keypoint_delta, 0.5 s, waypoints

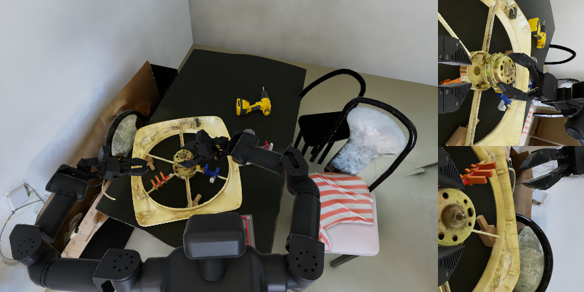R -200 1032 654, -86 51 6, 8 2 100, 82. L -351 984 574, 79 50 35, 40 1 -92, 26. Camera 1185, -1 82 57, 100 2 0

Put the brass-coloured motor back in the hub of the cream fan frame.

R496507499503502544497497463 L500500500502500496498500504
